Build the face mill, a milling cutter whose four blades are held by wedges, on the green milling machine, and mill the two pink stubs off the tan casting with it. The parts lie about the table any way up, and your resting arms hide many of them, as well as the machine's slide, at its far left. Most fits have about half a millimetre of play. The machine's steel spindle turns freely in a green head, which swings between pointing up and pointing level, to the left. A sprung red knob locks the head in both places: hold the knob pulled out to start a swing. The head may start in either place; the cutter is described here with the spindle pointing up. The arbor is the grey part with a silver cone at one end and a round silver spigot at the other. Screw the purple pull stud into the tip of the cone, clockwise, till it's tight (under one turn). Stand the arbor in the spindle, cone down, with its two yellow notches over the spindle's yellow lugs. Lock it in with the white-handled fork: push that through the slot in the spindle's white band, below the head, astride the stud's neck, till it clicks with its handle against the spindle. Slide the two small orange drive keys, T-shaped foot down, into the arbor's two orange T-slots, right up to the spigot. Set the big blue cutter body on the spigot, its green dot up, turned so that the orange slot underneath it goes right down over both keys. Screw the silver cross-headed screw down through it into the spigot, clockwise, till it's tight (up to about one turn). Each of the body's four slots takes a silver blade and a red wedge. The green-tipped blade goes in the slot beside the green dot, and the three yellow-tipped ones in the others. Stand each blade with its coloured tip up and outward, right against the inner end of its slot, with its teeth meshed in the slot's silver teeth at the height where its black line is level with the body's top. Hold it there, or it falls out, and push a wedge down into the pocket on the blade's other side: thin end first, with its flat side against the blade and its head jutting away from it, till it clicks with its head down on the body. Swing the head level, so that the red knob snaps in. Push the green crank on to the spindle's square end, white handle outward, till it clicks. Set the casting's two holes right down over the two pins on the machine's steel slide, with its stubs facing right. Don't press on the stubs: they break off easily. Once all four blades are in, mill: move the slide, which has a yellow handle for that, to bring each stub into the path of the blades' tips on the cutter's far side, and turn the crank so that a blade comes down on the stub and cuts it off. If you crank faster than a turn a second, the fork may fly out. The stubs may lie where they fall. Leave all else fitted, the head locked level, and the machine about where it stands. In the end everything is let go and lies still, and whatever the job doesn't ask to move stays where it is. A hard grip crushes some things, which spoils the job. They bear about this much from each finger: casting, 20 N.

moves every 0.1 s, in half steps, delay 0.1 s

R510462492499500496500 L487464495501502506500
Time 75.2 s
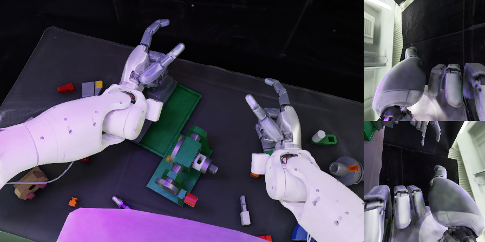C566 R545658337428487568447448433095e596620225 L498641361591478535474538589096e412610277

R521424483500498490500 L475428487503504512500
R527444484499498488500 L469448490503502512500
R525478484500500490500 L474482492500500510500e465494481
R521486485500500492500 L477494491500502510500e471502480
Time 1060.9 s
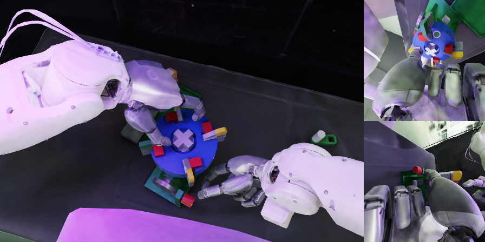C566 R514662281419542460478414454036e596573238 L498632306520595477571502570061e394595270

R496506501
R496506499
R496506499
R496504501
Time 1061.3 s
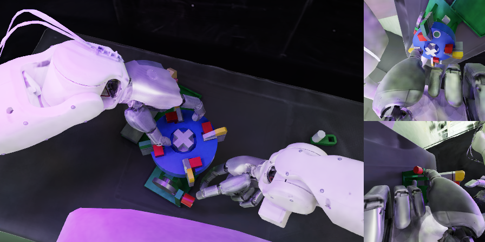C566 R513664281419542460477414455036e595574240 L498632306520595477571502570061e394595270

R496504501498500500500
R496506501
R498504500
hold
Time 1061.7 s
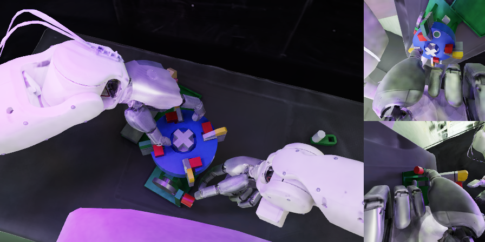C566 R513665281419542459478413456036e595575241 L498632306520595477571502570061e394595270

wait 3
L502506498
L503510497
L503512497
L503512497
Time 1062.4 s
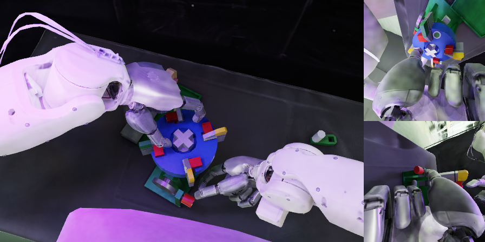C566 R513665281419542459478413455036e594575241 L498633306520595477571502570061e394595270

L503510497
L502508498
L502508498
L502508498
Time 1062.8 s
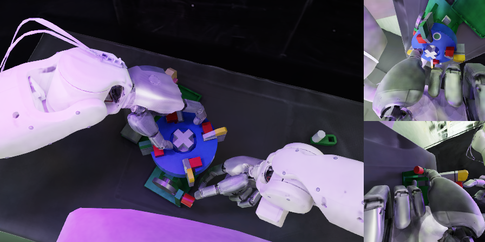C566 R513665281419542459478413455036e594575241 L499635306520595477571502570061e394596270

L503506497
L503506497
L502508498
L502508498
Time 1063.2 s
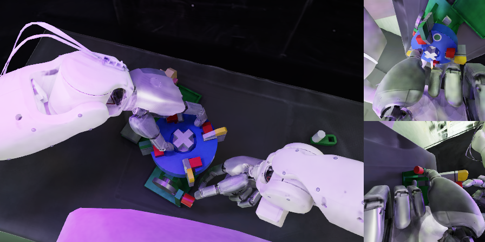C566 R513665281419542459478413455036e594575241 L499637305520595477571502570061e394597270

L502506498
L502506498
L502506498
L502506498
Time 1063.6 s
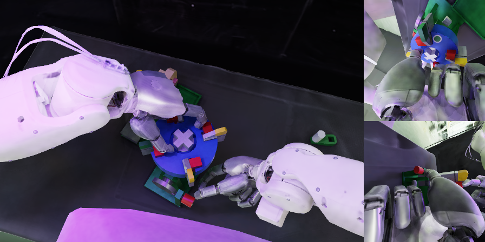C566 R513665281419542459478413455036e594575241 L499638305520595477571502570061e394597270

L502506500
L504508499
L502506498
L500502498498500500460
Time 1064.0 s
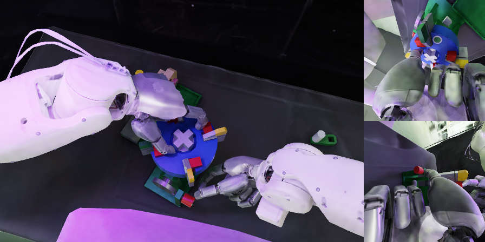C566 R513665281419542459478413455036e594575241 L500639305520595477571502570061e394597270

L500500500498500500460
L500500500500500500462
L500500500500500500462
L500500500500500500462
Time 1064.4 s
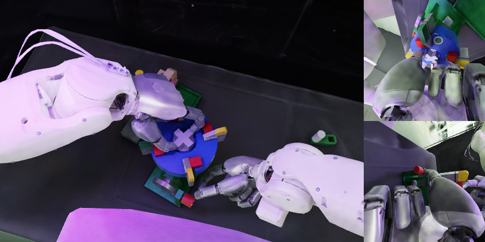C566 R513665281419542459478413455036e594575241 L500639305520595476571502570041e394598270

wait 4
R493502495
R488504494
R488504494
R490502494
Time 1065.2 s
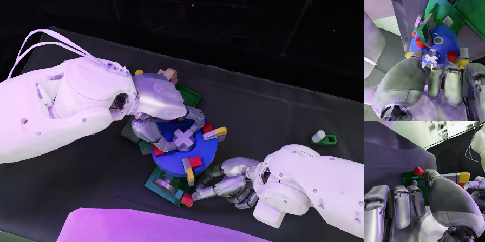C566 R511665280419542459478413455036e594575241 L500639305520595476571502570041e394598270

R490502494
R490502494
R495502497
R496502499
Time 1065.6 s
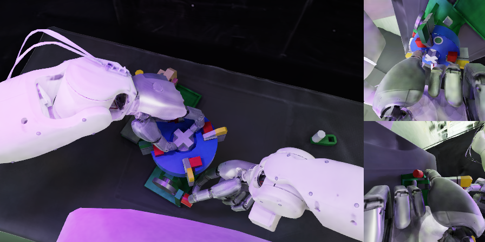C566 R509666279419542459478413455036e593575242 L500639305520595476571502570041e394598270

R495504497
R495504497
R495504497e491494506
R493502497e491494506
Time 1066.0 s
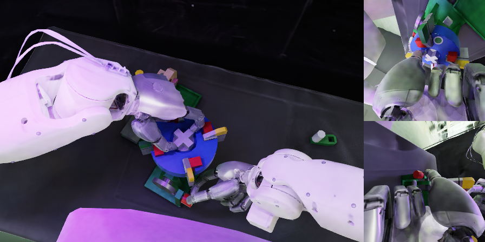C566 R508666279419542459478413456036e593576242 L500639305520595476571502570041e394598270

R493502497
R495504497
R495504497
R495502497
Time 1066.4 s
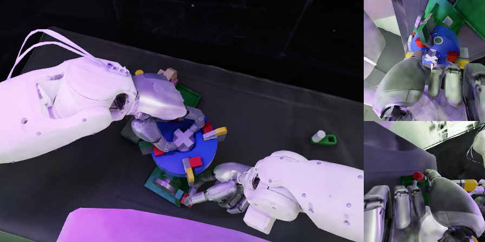C566 R507667278419542459478413455036e592575243 L500639305520595476571502570041e394598270

R495502497
R495502497
R493502497
R496502499
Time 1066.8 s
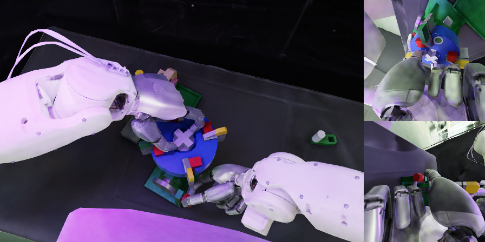C566 R506668277419542459478413455036e592576244 L500639305520595476571502570041e394598270

R498502498500500498463
R500500500500500498463
R500498500500500500483
R500500500500500500483
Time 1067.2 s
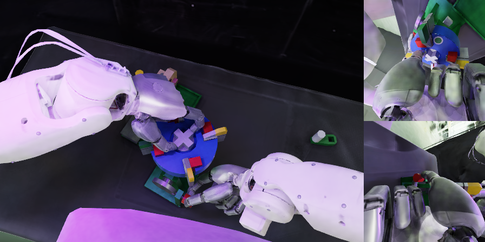C566 R506668277419543459477413456020e591576244 L500639305520595476571502570041e394598270

R500500500500500500483
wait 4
R502500498
R505500497
R505500497
R505500497
R507502496
R507502496
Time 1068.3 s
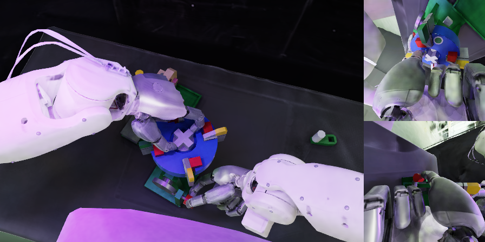C566 R507668277419543459477413456020e592576243 L500639305520595476571502570041e394598270

R503502497
hold
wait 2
L495502503499496496490
L491502504496492493490
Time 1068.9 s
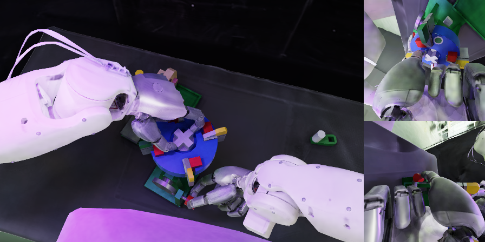C566 R507668276419542459477413456020e592576243 L500639305521595476571502570041e394598270

L493500504497494497490
L493502504499496496490
L491502504499494494490
L491502506497494497490
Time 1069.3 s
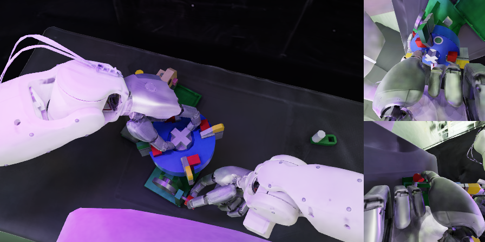C566 R507668276419542459477413455020e592576243 L498640305526593476568500573041e392598268

L491502506497494497490
L491502504499494496490
L491502504500494498490
L493502504498494498490
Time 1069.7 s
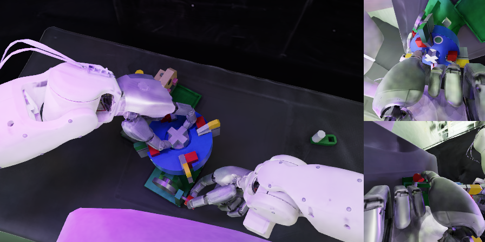C566 R507668276419542459477413455020e592576243 L496640306530592475565499576041e390598266

L495502503497496497490
L495502503497496497490
L493502504497496497490
L493502504497494497490
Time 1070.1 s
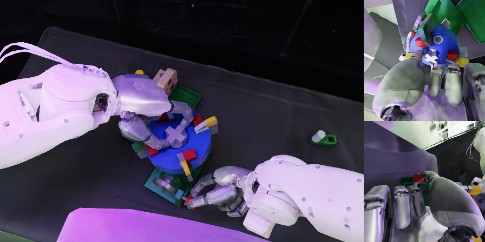C566 R507668276419542459477414455020e592576243 L495640307533591475562499578041e389598265

L497502503
L497502503
L495502503498496498490
L493502504497494497490
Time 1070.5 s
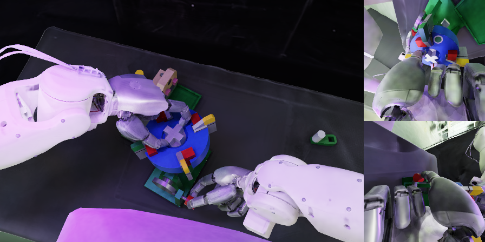C566 R507668276419542459477414455020e592576243 L494640307535590474560499580041e388598264

L493502504497494497490
L495502503
hold
hold
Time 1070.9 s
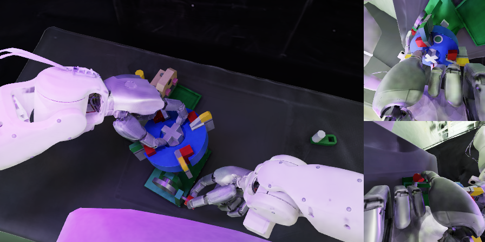C566 R507668276419542459477414455020e592576243 L493641308537589474558500582041e387598263

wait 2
R500500500
R498500502
R498500502500500500521
R500500500500500500521
R500500500500500500516
hold
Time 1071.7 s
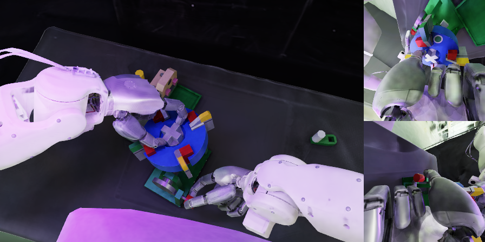C566 R507668276419543459477414455034e592576243 L493641308537589474558500582041e387598263

hold
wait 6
R510496506 L498500500498498498490
R519490510 L494502501497496495490
R523488511 L493502504494496493490
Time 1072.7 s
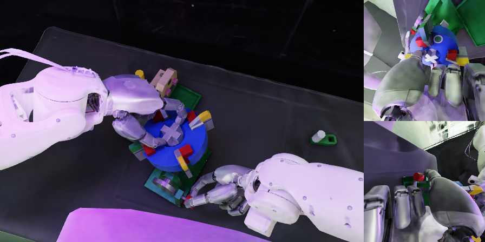C566 R508667277419542459477413455036e592575243 L493641308539588473557500582041e387598263

R523488511 L493502504494496493490
R523488511 L494502501494494493490
R523490511 L494502501495494495490
R513496505 L489506505490492490490
